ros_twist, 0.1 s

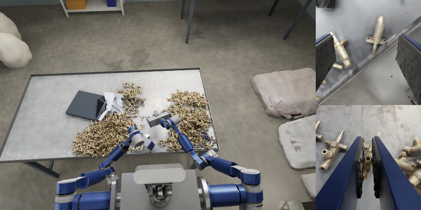R 606 1 53, 66 22 -72, 34 -94 2, 7. L 363 63 92, 9 -19 -98, -63 -77 9, 56. Camera -92 12 1286, 54 -3 -84, -6 -100 0

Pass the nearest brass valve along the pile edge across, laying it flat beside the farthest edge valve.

right_twist: {linear: {x: 0.000, y: 0.002, z: 0.005}, angular: {x: 0.00, y: 0.00, z: 0.00}}
right_gripper: {position: 0.000}
left_twist: {linear: {x: -0.028, y: 0.006, z: -0.006}, angular: {x: 0.20, y: -0.04, z: -0.15}}
left_gripper: {position: 0.056}
